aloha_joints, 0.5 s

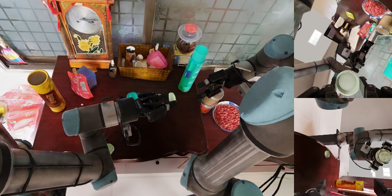R joints 58 -81 106 -45 -54 -76, 369 -242 360, -33 90 -28, -7 27 96, 88. L joints 21 -78 141 -242 -96 -30, 288 -110 441, 26 -97 0, 84 22 -50, 46. Camera -10 14 959, 51 -8 -86, -3 -100 8
[0.366, -1.367, 2.457, -4.231, -1.681, -0.518, 0.53, 1.008, -1.416, 1.844, -0.787, -0.946, -1.330, 1.00]

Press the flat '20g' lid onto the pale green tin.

[0.366, -1.366, 2.457, -4.231, -1.681, -0.518, 0.07, 1.025, -1.580, 1.996, -0.424, -0.812, -1.052, 1.00]
